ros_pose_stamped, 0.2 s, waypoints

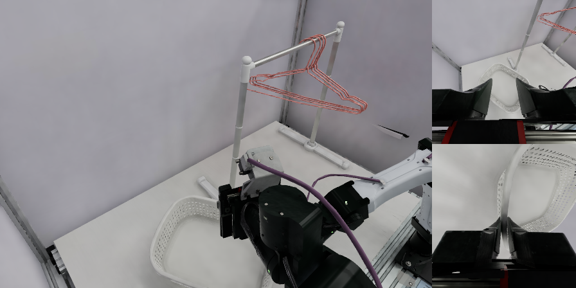R 237 132 117, 22 54 -82, 70 49 51, 13. L 276 248 406, 92 -37 -16, -37 -93 0, 56. Camera 15 521 829, 60 -52 -61, -65 -76 0
right_pose: {position: {x: 0.2365, y: 0.1321, z: 0.1174}, orientation: {x: -0.402, y: -0.864, z: -0.304, w: 0.014}}
right_gripper: {position: 0.0128}
left_pose: {position: {x: 0.2762, y: 0.2477, z: 0.4065}, orientation: {x: 0.746, y: -0.143, z: 0.638, w: 0.122}}
left_gripper: {position: 0.0561}

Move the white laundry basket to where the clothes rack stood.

right_pose: {position: {x: 0.2708, y: 0.1356, z: 0.1126}, orientation: {x: -0.426, y: -0.856, z: -0.292, w: 0.009}}
right_gripper: {position: 0.0000}
left_pose: {position: {x: 0.2762, y: 0.2477, z: 0.4065}, orientation: {x: 0.746, y: -0.143, z: 0.639, w: 0.122}}
left_gripper: {position: 0.0562}
